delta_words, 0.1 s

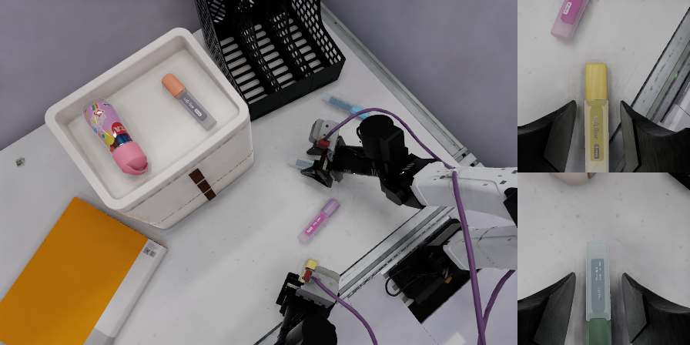R 105 725 227, -84 48 25, 30 2 95, 47. L 97 728 -34, 33 58 75, 93 -4 -37, 46. Camera 753, -1 96 27, 100 1 0

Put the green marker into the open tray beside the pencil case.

R right 1 down 8 near 3 tipaway 0 L left 2 down 4 near 2 ccw 1 close 1
